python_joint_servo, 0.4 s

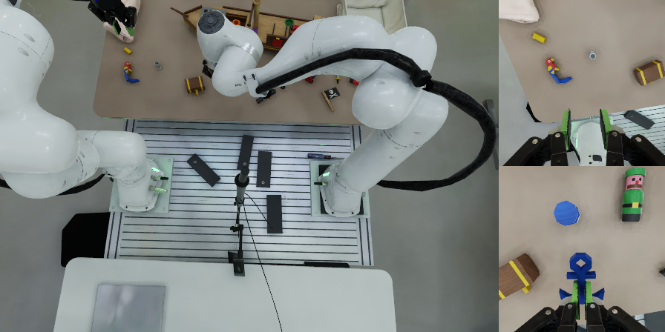R joints 39 8 19 -120 -11 130 80, 316 78 79, 14 -1 -99, -21 -98 -2, 8. L joints 1 -30 -4 -133 -2 101 8, 388 380 252, 0 0 -100, -17 -99 0, 38. Camera -240 -26 1003, 25 0 -97, 3 -100 1
right.servo_j([0.687, 0.148, 0.339, -2.092, -0.196, 2.269, 1.397])
right.gripper.move(0.008)
left.servo_j([0.023, -0.529, -0.073, -2.316, -0.041, 1.769, 0.137])
left.gripper.move(0.038)

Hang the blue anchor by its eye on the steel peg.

right.servo_j([0.843, 0.289, 0.267, -1.946, -0.737, 2.242, 1.795])
right.gripper.move(0.000)
